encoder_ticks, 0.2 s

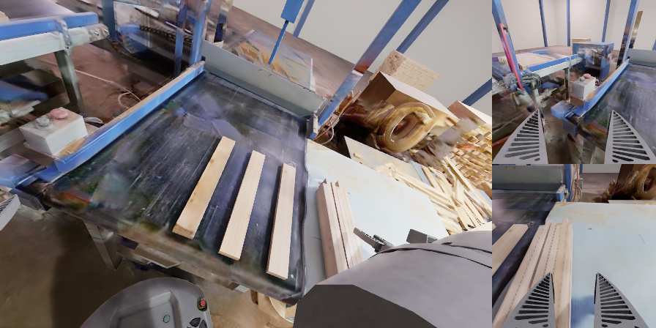R joints -122 -6 68 -116 50 -28 24, 107 -720 96, 66 -39 -64, -52 -86 -1, 75. L joints 128 -3 -8 -164 -5 17 -7, 350 253 194, 93 -2 -38, -2 -100 0, 119. Base. Head -29 51. Camera 68 -4 613, 54 -48 -69, -35 -87 33
659,1979,2816,725,2619,1730,2315,75,3509,2011,1953,186,1990,2244,1969,119,0,0,2048,1722,2625

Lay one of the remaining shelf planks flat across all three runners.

658,1976,2819,739,2617,1736,2326,76,3509,2011,1953,186,1990,2244,1969,119,0,0,2048,1722,2625
